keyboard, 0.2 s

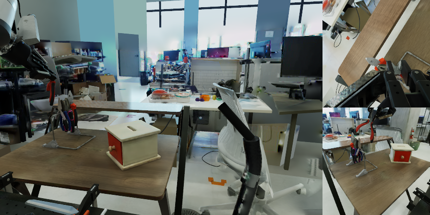R -397 80 783, 38 61 70, 41 56 -72, 19. Camera 373, 0 25 97, 100 0 0

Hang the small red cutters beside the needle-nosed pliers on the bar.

> a11 f9 w8 k2 q12 l9 x18
